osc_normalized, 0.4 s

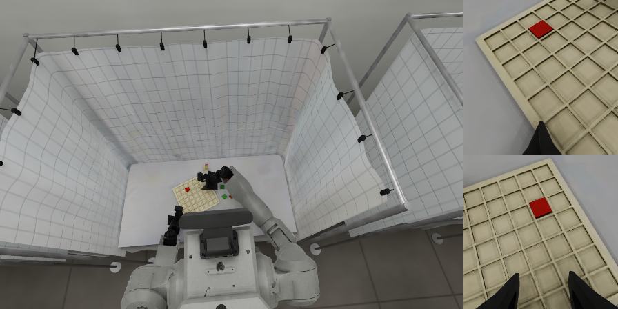R 496 109 49, -3 71 -71, 100 1 -3, 43. L 357 239 19, 78 -13 -62, -24 -96 -11, 0. Camera 37 -30 1355, 44 -3 -90, -7 -100 0

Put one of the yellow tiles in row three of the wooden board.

[0.007, -0.311, -0.022, 0.035, 0.021, -0.259, 0.01, 0.000, 0.000, 0.000, 0.000, 0.000, 0.000, 1.00]
